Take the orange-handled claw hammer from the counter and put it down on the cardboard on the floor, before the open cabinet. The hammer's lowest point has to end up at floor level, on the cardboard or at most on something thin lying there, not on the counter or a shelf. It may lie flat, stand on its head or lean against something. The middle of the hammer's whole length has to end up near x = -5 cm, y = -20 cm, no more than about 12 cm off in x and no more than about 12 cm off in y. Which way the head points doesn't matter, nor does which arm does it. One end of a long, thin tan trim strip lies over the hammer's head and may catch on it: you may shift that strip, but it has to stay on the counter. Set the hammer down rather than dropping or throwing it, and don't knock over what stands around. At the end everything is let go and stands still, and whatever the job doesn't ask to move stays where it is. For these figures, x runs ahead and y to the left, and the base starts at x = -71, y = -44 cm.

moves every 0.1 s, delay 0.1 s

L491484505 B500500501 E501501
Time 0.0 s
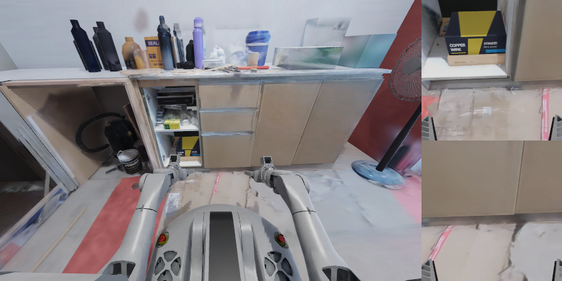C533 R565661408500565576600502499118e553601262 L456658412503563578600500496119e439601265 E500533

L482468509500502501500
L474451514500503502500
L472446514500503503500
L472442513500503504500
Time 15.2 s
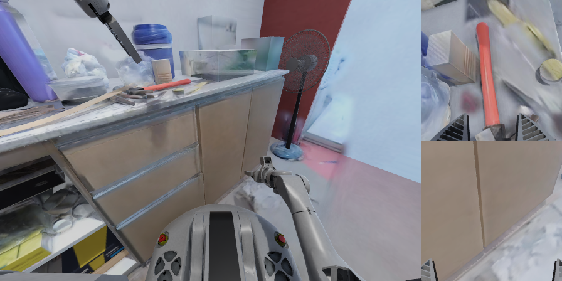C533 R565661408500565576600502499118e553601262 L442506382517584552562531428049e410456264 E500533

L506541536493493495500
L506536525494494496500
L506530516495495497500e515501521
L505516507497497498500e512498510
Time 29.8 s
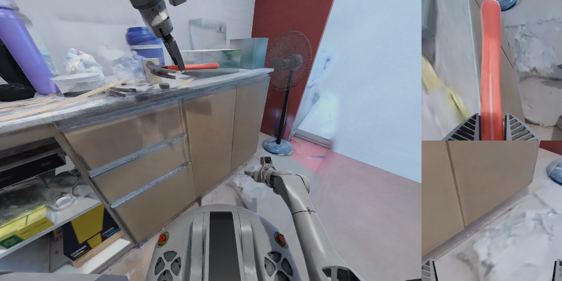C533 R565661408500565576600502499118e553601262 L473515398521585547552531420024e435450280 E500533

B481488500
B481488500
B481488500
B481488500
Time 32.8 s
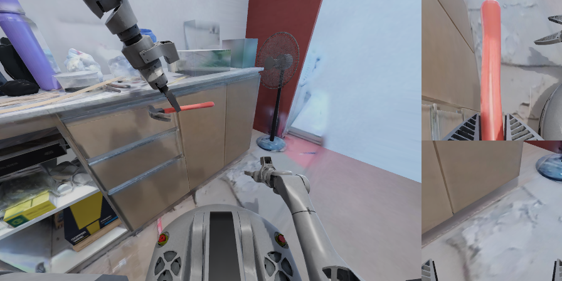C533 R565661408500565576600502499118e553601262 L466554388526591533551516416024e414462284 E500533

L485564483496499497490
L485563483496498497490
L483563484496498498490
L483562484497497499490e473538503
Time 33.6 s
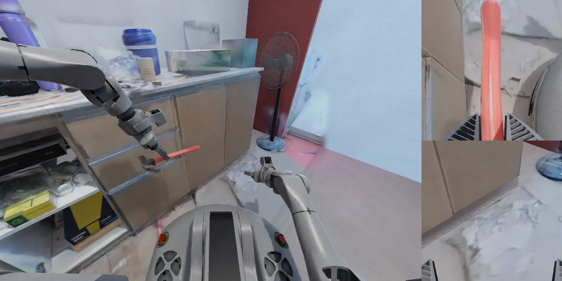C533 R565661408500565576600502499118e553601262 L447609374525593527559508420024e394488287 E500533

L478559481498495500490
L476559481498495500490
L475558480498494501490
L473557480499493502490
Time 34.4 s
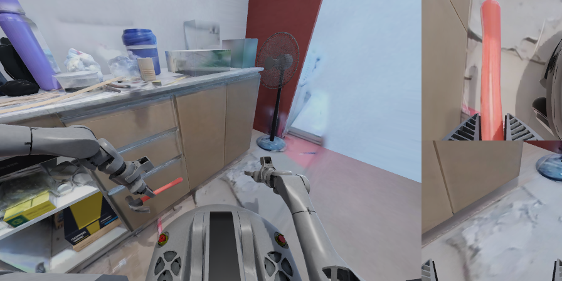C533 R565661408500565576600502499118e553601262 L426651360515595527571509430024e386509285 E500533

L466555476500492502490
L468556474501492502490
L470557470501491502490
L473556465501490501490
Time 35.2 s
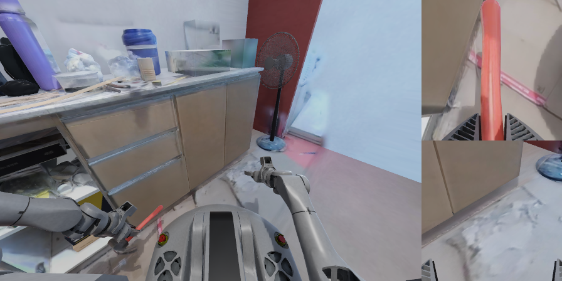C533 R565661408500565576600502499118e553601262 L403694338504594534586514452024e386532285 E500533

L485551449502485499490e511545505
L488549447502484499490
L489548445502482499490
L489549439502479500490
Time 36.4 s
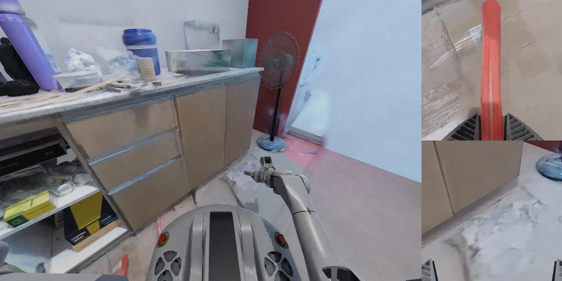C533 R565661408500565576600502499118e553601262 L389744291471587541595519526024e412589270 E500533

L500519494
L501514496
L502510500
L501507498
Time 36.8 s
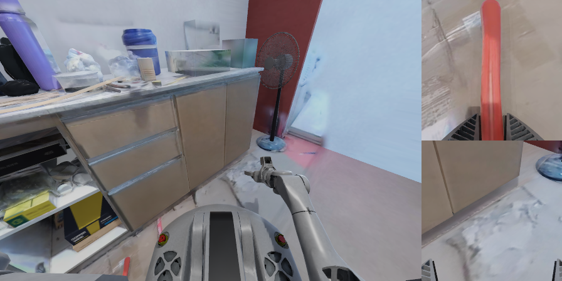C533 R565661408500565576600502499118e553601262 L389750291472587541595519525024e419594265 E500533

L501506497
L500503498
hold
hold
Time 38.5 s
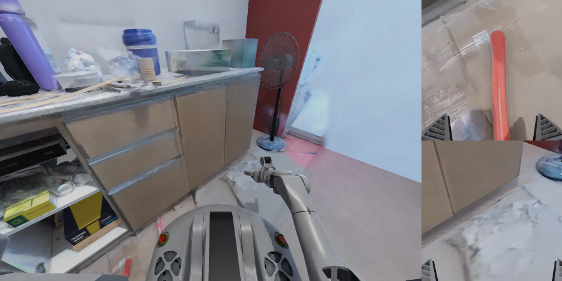C533 R565661408500565576600502499118e553601262 L390729290472587541595519525088e400578272 E500533

L496484498
L498494498
hold
hold
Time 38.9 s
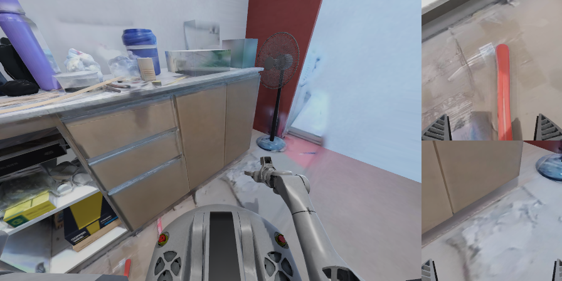C533 R565661408500565576600502499118e553601262 L389724290471587541595519526089e396573272 E500533

L502500498
L502500498
hold
hold
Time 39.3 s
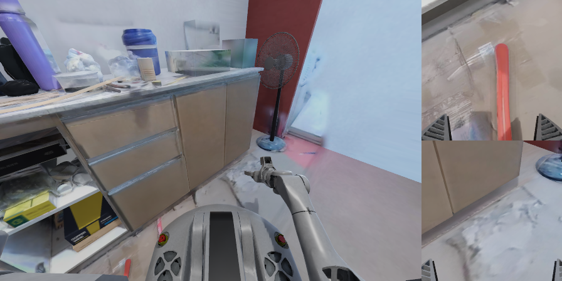C533 R565661408500565576600502499118e553601262 L389724290472587541595519525089e396573272 E500533

hold
hold
hold
hold
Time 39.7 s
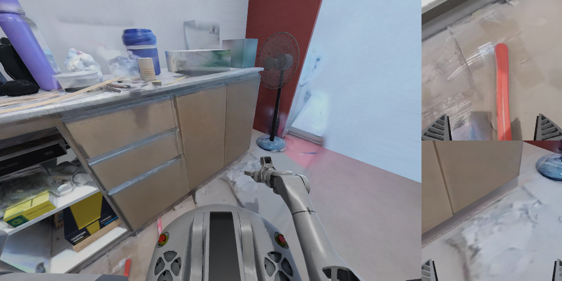C533 R565661408500565576600502499118e553601262 L389724290472587541595519525089e396573272 E500533

hold
hold
hold
hold
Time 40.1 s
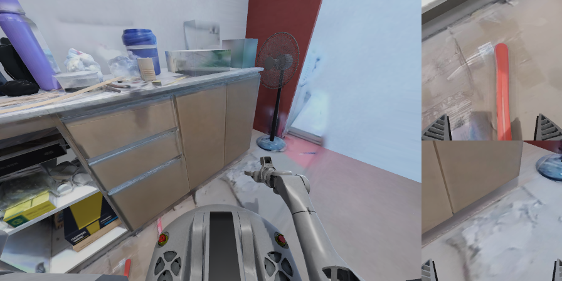C533 R565661408500565576600502499118e553601262 L389724290472587541595519525089e396573272 E500533

hold
hold
hold
hold
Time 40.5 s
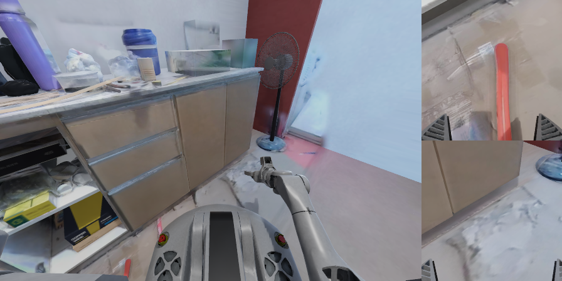C533 R565661408500565576600502499118e553601262 L389724290472587541595519525089e396573272 E500533

done
